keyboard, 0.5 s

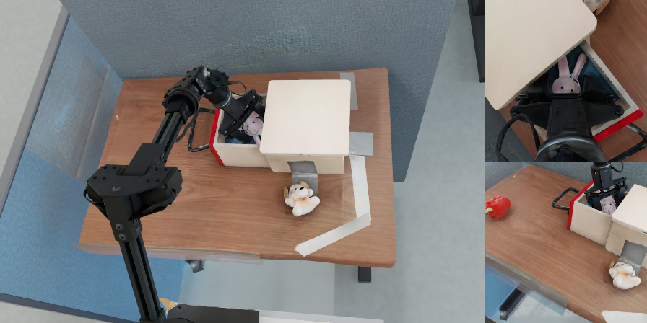R -132 699 419, 39 91 -13, -71 21 -68, 46. Camera 770, -19 88 44, 98 21 0

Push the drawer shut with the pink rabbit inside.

> a36 r46 w7 q1 j3
